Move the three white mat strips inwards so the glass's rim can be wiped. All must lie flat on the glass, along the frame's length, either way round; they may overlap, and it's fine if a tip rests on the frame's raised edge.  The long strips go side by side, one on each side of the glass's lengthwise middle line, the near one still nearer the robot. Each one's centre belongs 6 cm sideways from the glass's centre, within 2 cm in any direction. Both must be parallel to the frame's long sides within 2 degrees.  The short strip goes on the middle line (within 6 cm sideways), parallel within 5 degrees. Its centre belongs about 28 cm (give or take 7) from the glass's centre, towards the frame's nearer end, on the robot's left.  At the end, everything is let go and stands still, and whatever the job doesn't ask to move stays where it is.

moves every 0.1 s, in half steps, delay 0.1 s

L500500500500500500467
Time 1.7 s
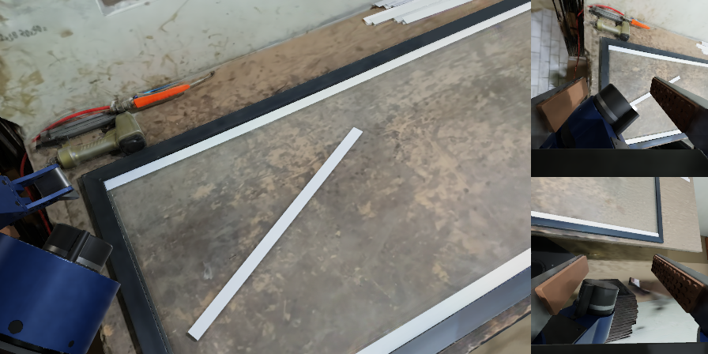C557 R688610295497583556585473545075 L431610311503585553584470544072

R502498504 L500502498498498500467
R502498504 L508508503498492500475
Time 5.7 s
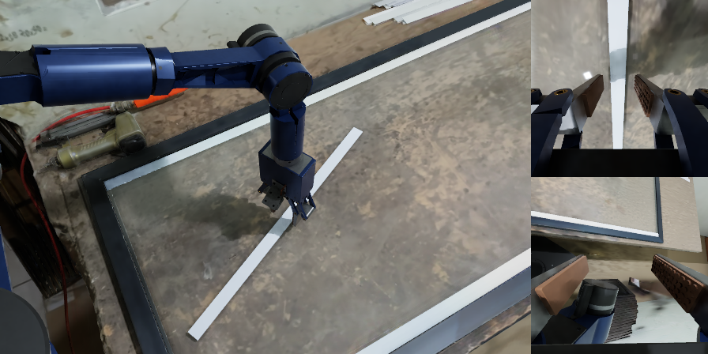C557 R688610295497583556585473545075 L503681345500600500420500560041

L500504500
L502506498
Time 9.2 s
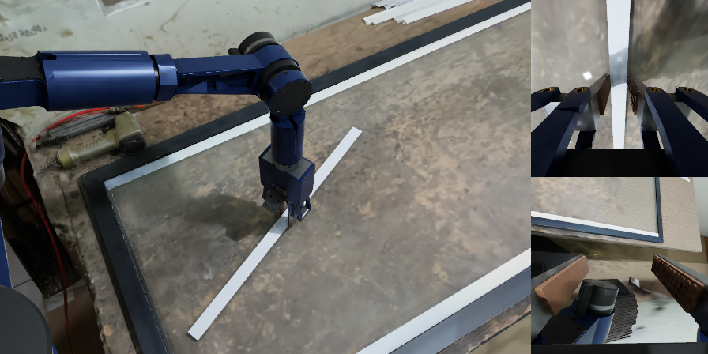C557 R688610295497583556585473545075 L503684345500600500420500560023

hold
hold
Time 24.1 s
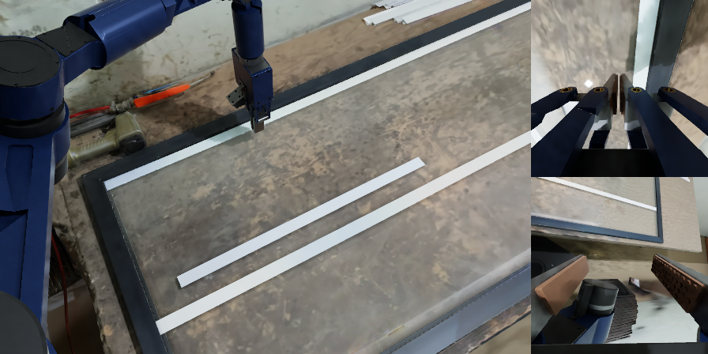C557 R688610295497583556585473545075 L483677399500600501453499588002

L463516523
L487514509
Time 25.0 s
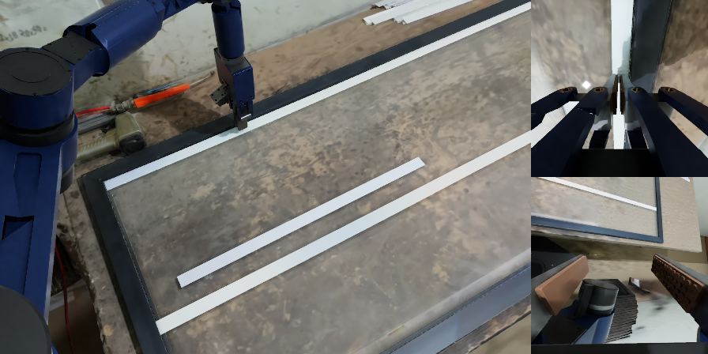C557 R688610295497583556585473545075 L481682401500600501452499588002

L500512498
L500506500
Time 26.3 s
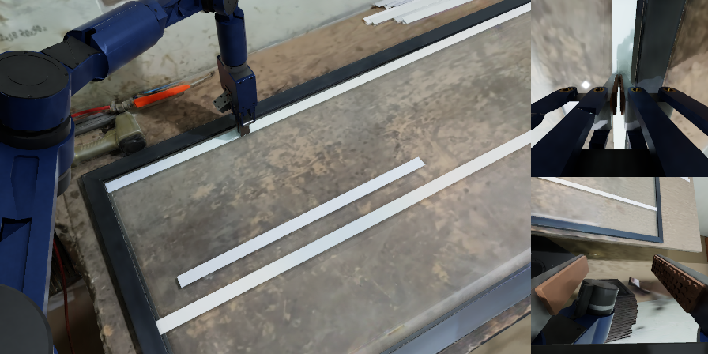C557 R688610295497583556585473545075 L482683399500600502452498588002

L507500483
L507500483
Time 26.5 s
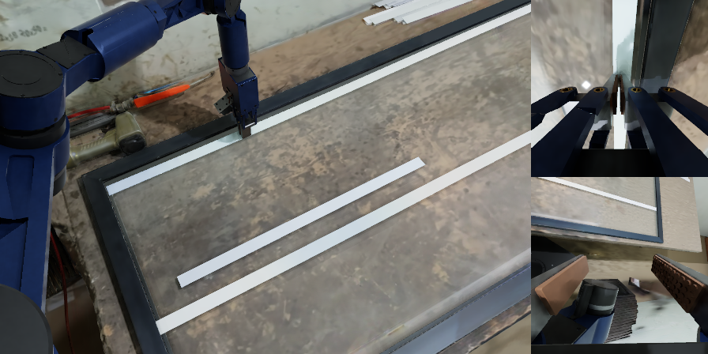C557 R688610295497583556585473545075 L483683397500600502452499588002

L507500485
L507502485
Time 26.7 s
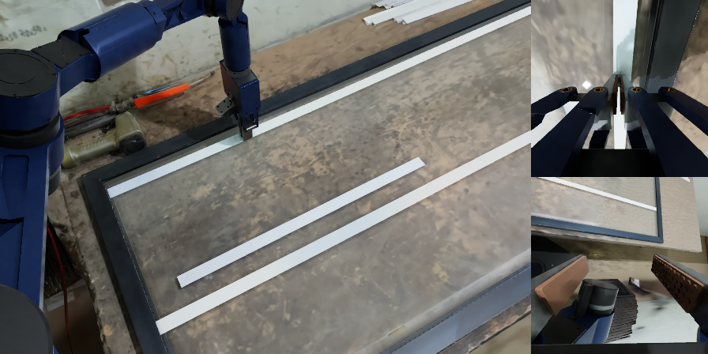C557 R688610295497583556585473545075 L484683395500600502452498588002

L505494492
L502488496
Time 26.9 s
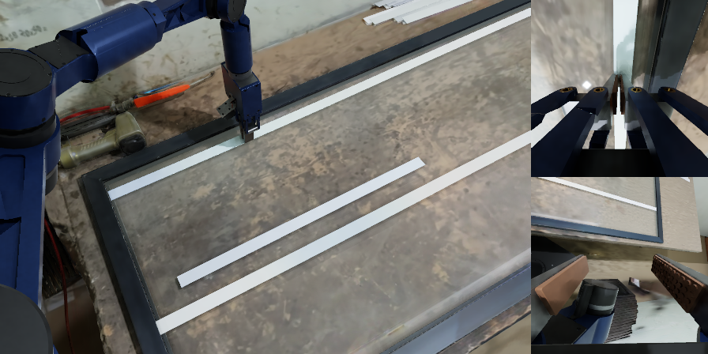C557 R688610295497583556585473545075 L484683394500600501452499588002

L498494502498500500540
L497500508500500500540
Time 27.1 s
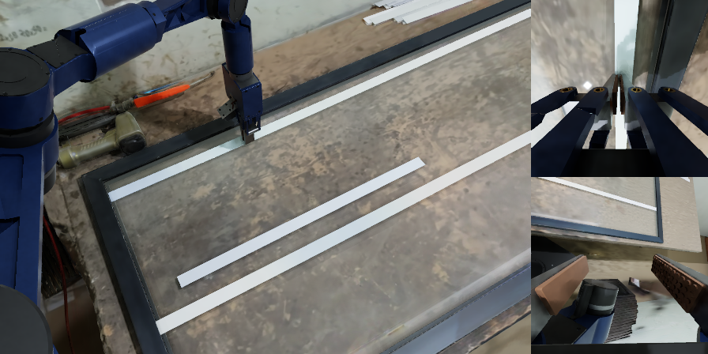C557 R688610295497583556585473545075 L483683394499600501452499588013

L498502506500500500529
L500500500500500500509
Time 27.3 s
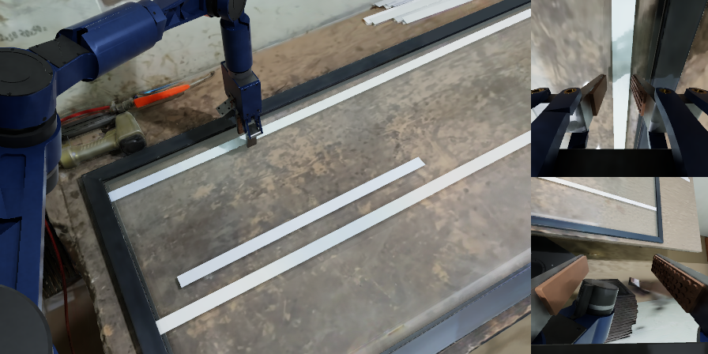C557 R688610295497583556585473545075 L483683395499600501452499588041

hold
hold
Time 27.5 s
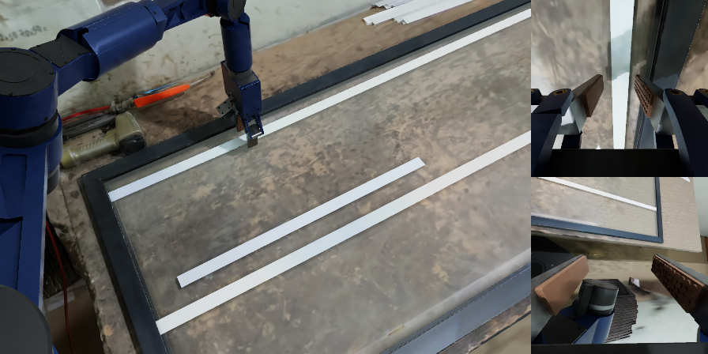C557 R688610295497583556585473545075 L484683394499600501452499588042

hold
hold
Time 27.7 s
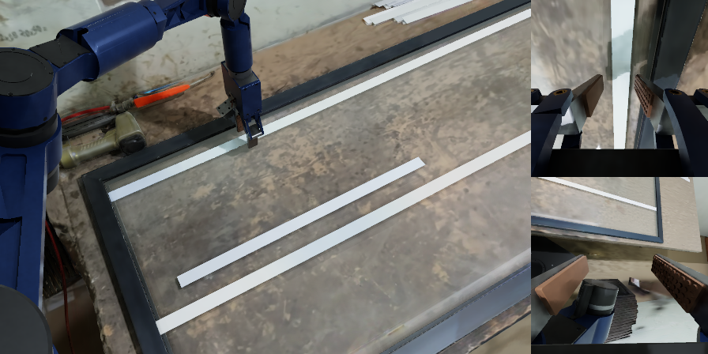C557 R688610295497583556585473545075 L483683395499600501452499588042

L498504502
L496508504
L498508504
L500506502
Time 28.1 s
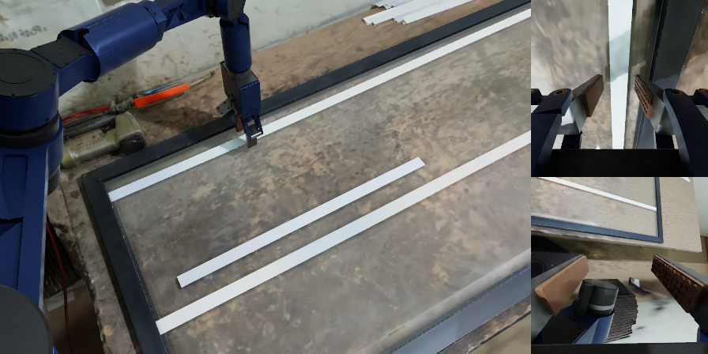C557 R688610295497583556585473545075 L483684395499600501452499588042

L500502500500500498495
L500500500500500498495
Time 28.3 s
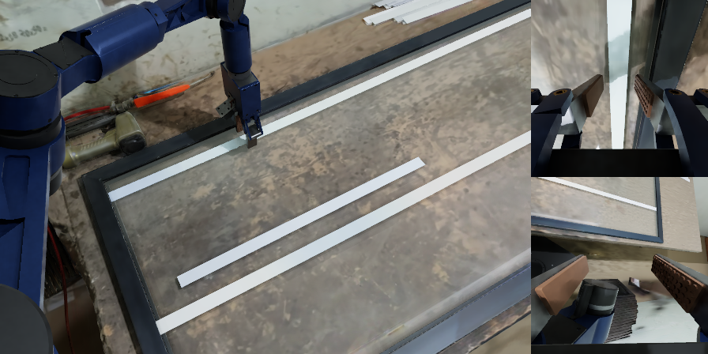C557 R688610295497583556585473545075 L483684395500600501452499588039

L500500500500500500493
L500502498500500500493
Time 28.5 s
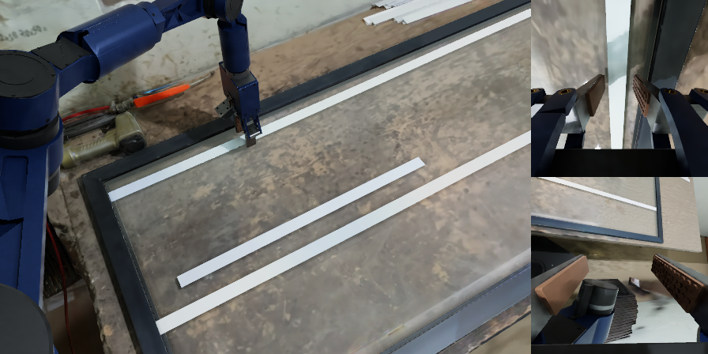C557 R688610295497583556585473545075 L483684395500600501452499588036

L500500500500500500493
L502500500500500500493
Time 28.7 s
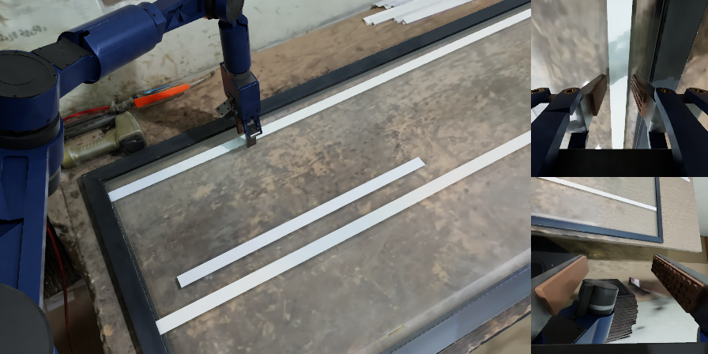C557 R688610295497583556585473545075 L483684395500600501452499588029

L500500500500500500493
L500500500500500500493
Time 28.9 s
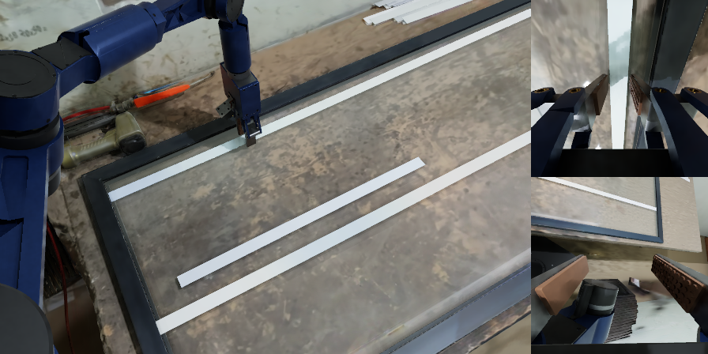C557 R688610295497583556585473545075 L483684395500600501452499588025

L500500500500500500495
hold
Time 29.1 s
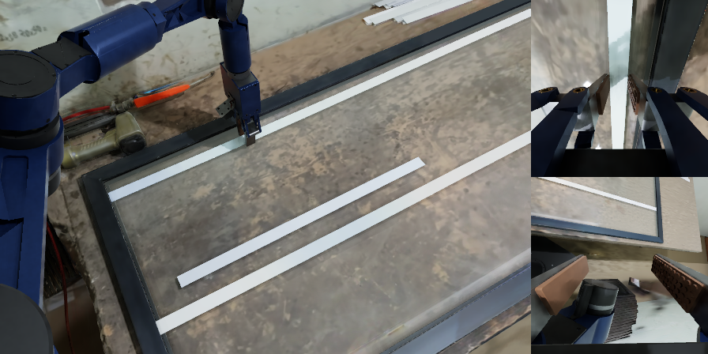C557 R688610295497583556585473545075 L483684395500600501452499588024

hold
hold
L500500500500500500507
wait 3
L500496500
L500494500
L502480494
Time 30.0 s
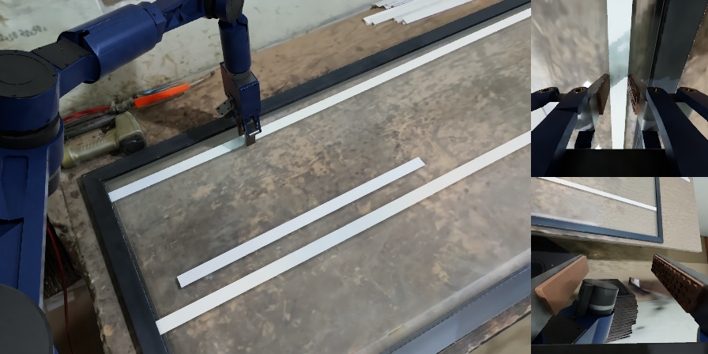C557 R688610295497583556585473545075 L483683395500600501452500588024

L505466486
L516460469
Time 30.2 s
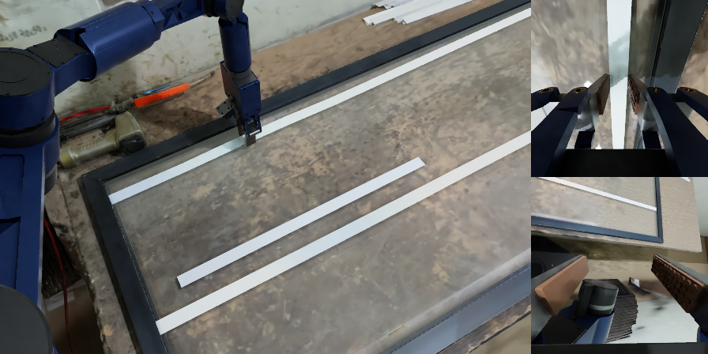C557 R688610295497583556585473545075 L485679392500600500452500588024

L527460452
L532468440
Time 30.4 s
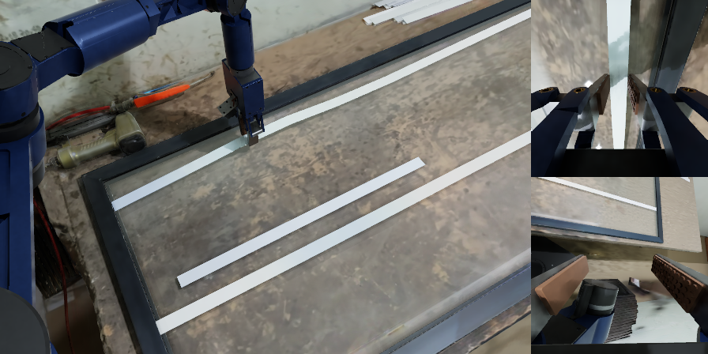C557 R688610295497583556585473545075 L487676388500600500452500587024

L534478434
L535488431
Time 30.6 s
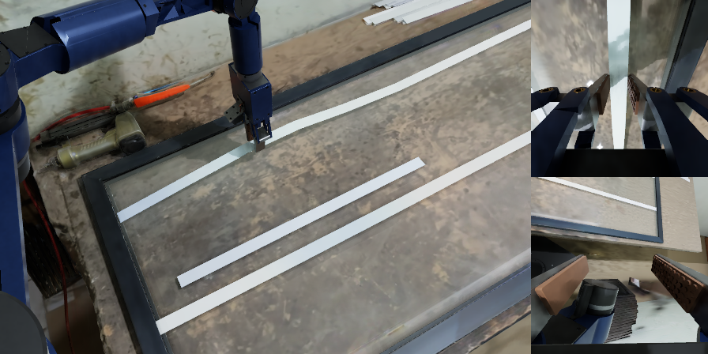C557 R688610295497583556585473545075 L490674381500600500452500587024

L537494429
L537504429500504500500
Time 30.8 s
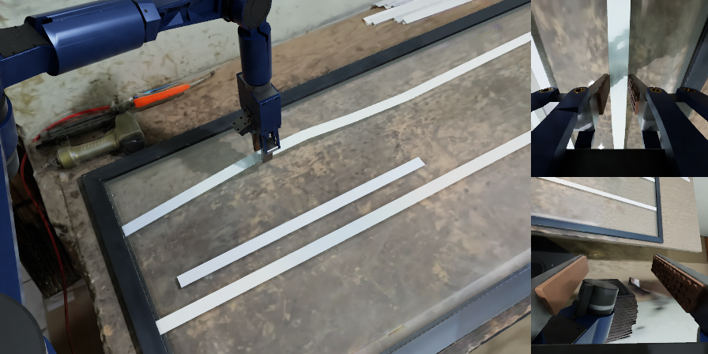C557 R688610295497583556585473545075 L496674371500600500452500588024

L537512429
L534524436
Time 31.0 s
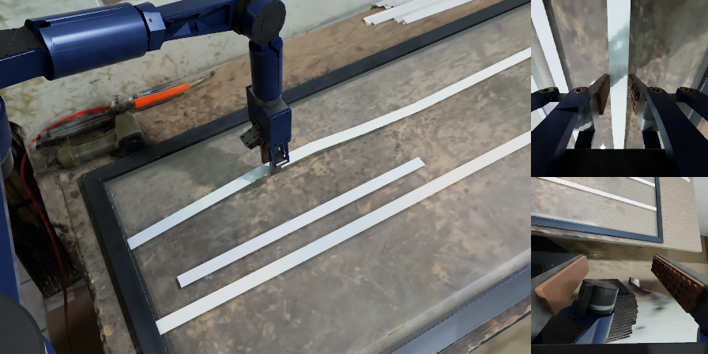C557 R688610295497583556585473545075 L499675364500600500453500588024

L530534442
L519536461
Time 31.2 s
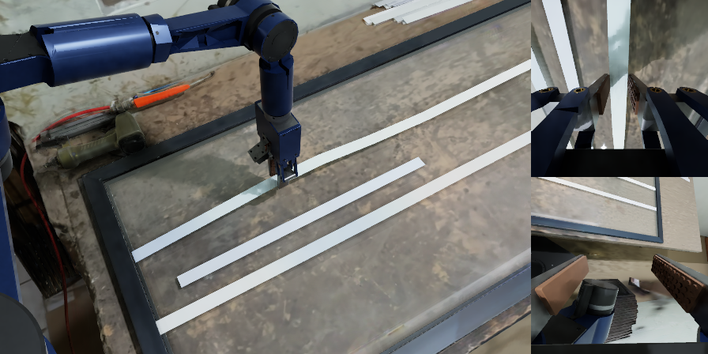C557 R688610295497583556585473545075 L502679359500600501453500588024

L510536477
L503524490
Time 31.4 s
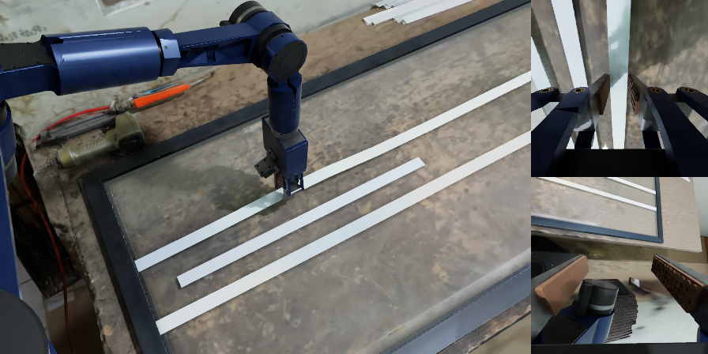C557 R688610295497583556585473545075 L503682357500600500453500588024

L502512496
L502504500
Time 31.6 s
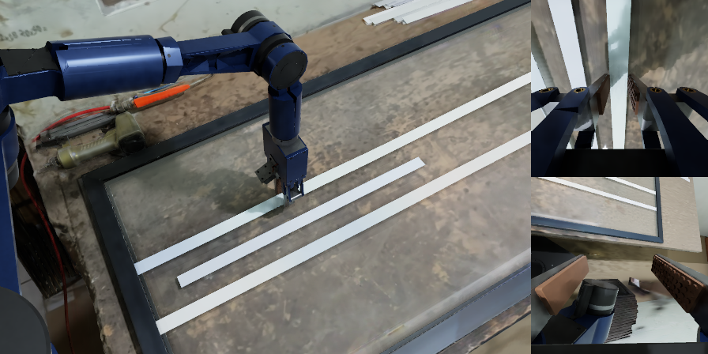C557 R688610295497583556585473545075 L503683357500600500453500588024

hold
hold
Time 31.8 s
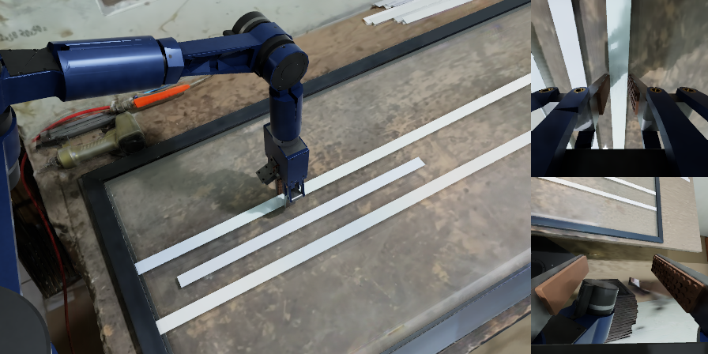C557 R688610295497583556585473545075 L503683357500600500453500588024

hold
L500500500500500500519
L500500500500500500519
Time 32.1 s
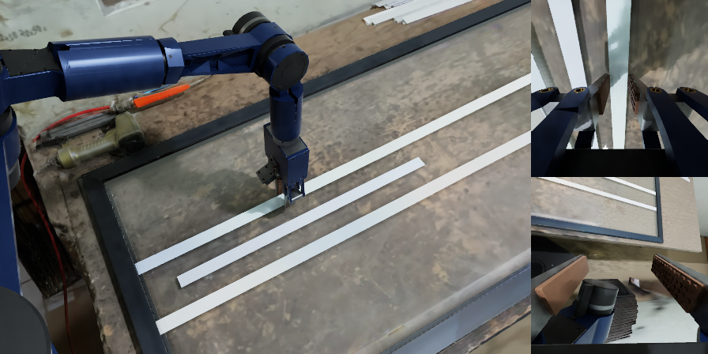C557 R688610295497583556585473545075 L503683357500600500453500588028

L500500500500500500514
hold
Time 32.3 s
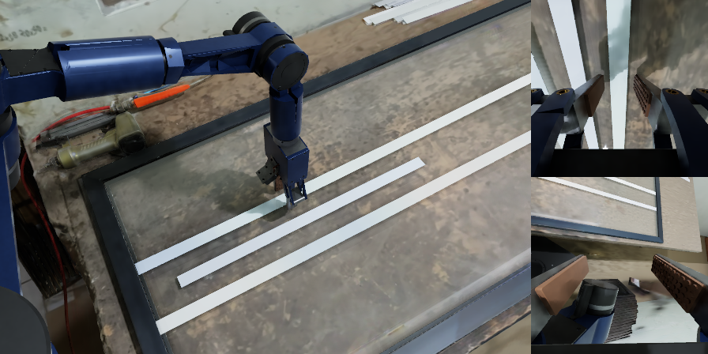C557 R688610295497583556585473545075 L503683357500600500453500588041

hold
hold
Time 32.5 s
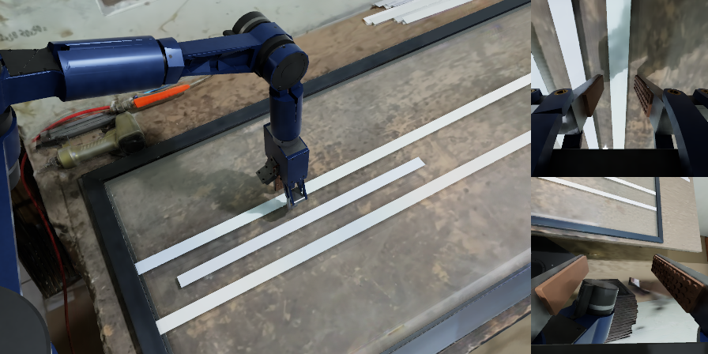C557 R688610295497583556585473545075 L503683357500600500453500588041

hold
L498492500
L498484500
L493456492500500500535
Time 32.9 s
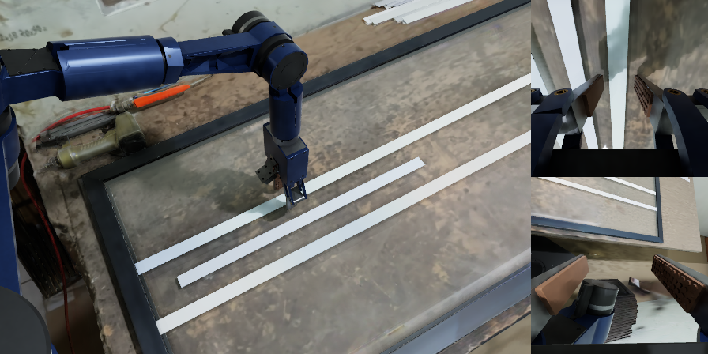C557 R688610295497583556585473545075 L503682357500600501453500588041

L491430483500500500535
L480410467500500500525
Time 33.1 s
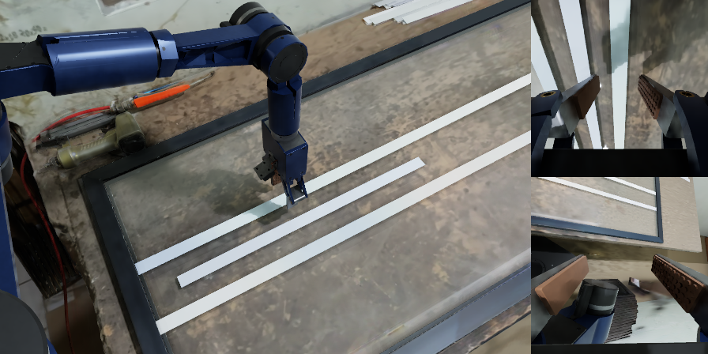C557 R688610295497583556585473545075 L501673354500600500453500588072

L469398452500500500507
L471410458
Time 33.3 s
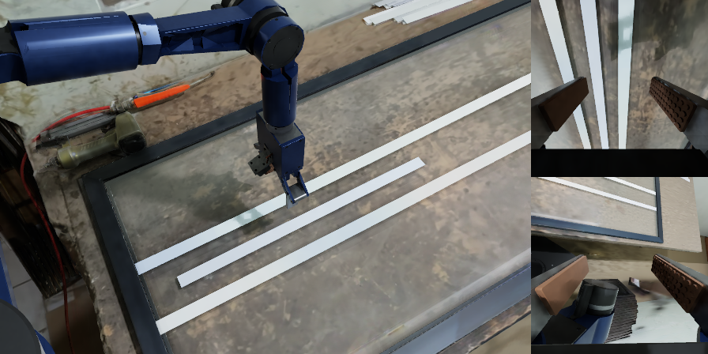C557 R688610295497583556585473545075 L499665349500600500453500588075

L476426466
L487454481
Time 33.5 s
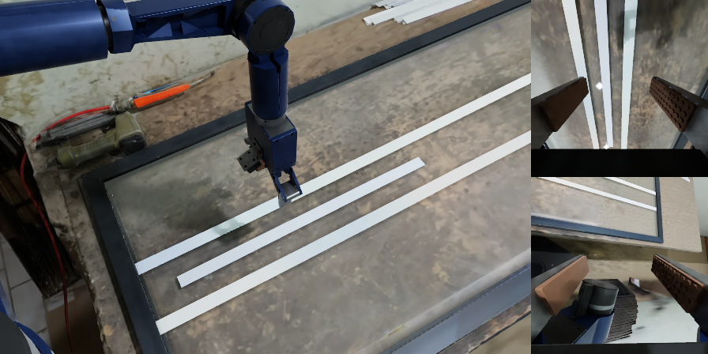C557 R688610295497583556585473545075 L496657345500600500453500588075

L496476494
L500490498
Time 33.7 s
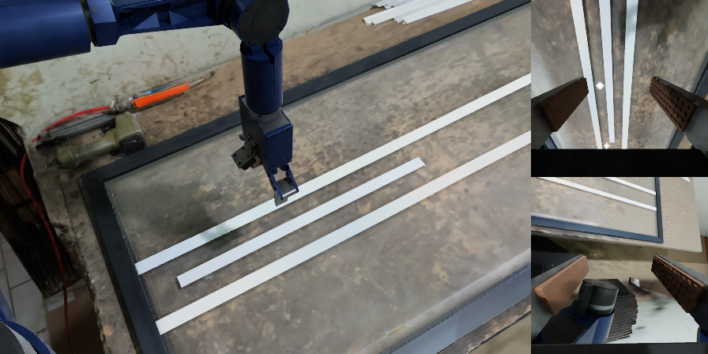C557 R688610295497583556585473545075 L496654345500600500453500588075

hold
hold
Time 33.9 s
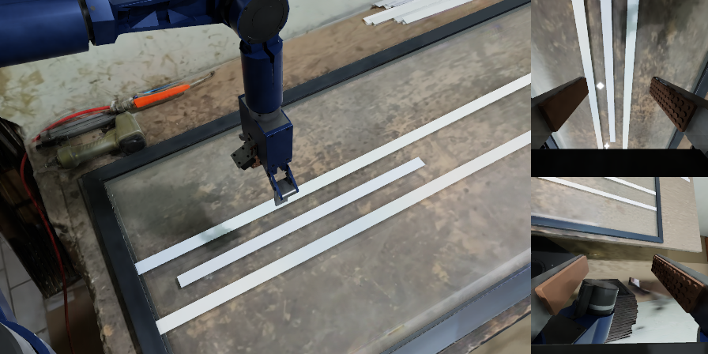C557 R688610295497583556585473545075 L496654345500600500453500588075

hold
hold
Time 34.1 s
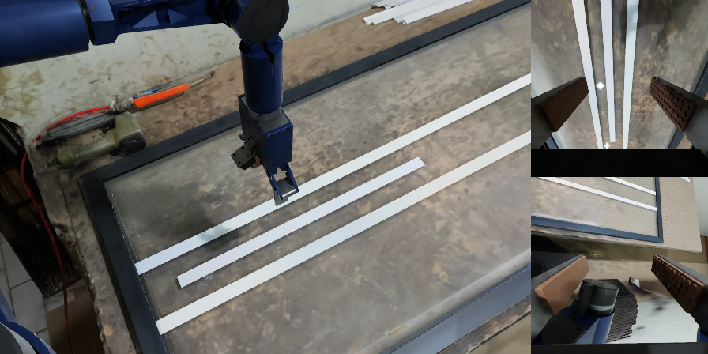C557 R688610295497583556585473545075 L496654345500600500453500588075

hold
hold
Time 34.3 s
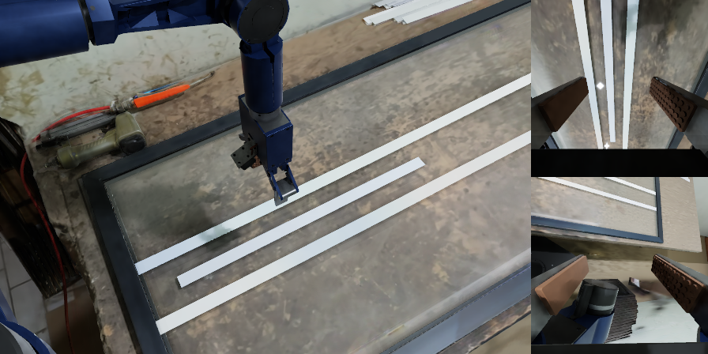C557 R688610295497583556585473545075 L496654345500600500453500588075

hold
hold
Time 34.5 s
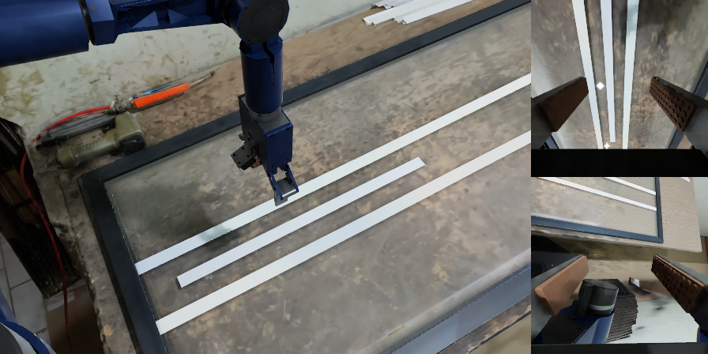C557 R688610295497583556585473545075 L496654345500600500453500588075

hold
hold
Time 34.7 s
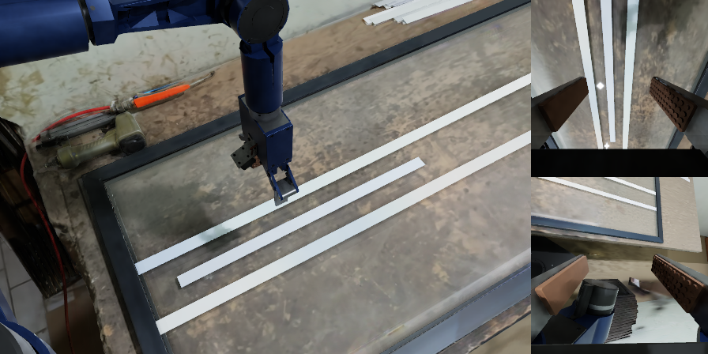C557 R688610295497583556585473545075 L496654345500600500453500588075

hold
hold
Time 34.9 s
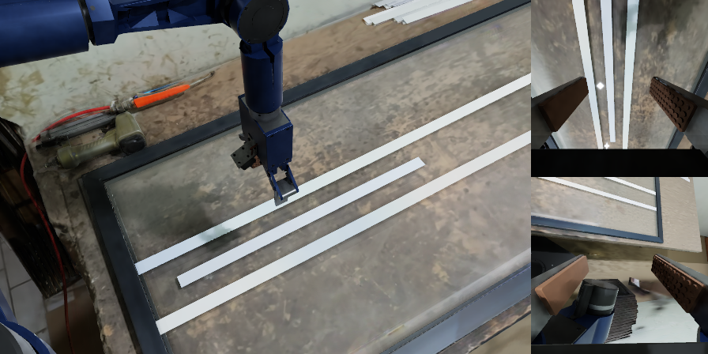C557 R688610295497583556585473545075 L496654345500600500453500588075

hold
hold
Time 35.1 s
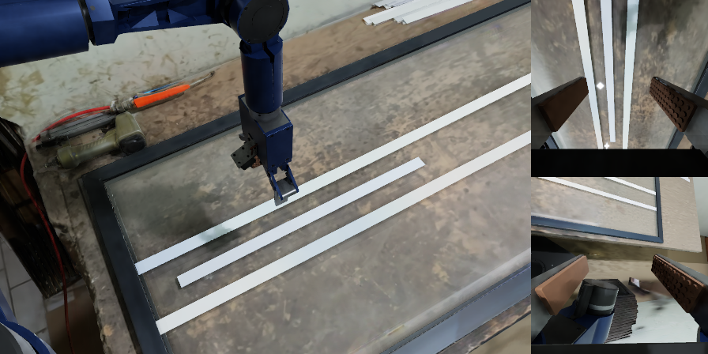C557 R688610295497583556585473545075 L496654345500600500453500588075

done
